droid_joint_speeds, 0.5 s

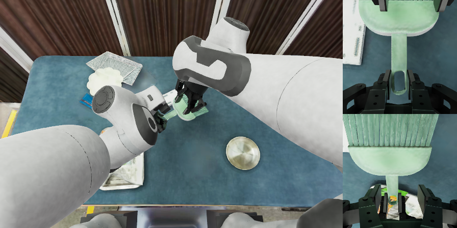R joints 18 0 -2 -134 29 124 11, 429 -44 192, -22 36 -91, -86 -51 0, 46. L joints -3 -8 -29 -157 -62 164 40, 396 34 142, 21 -36 -91, -85 -52 0, 19. Camera 108 -7 852, 40 1 -92, -1 -100 -1

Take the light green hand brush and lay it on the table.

[0.00, 0.00, 0.00, 0.00, 0.00, 0.00, 0.00, 0.46, -0.06, 0.01, -0.01, 0.01, 0.02, 0.02, -0.06, 0.91]
